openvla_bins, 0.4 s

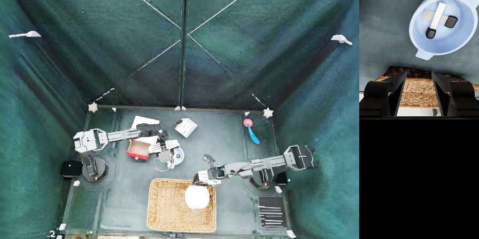R 84 325 1155, -65 46 61, -75 -26 -61, 42. L -69 207 1224, 14 78 61, 97 -24 7, 39. Camera 1317, 2 -43 -90

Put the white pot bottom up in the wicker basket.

129 144 135 118 180 107 0 121 120 156 147 139 173 184
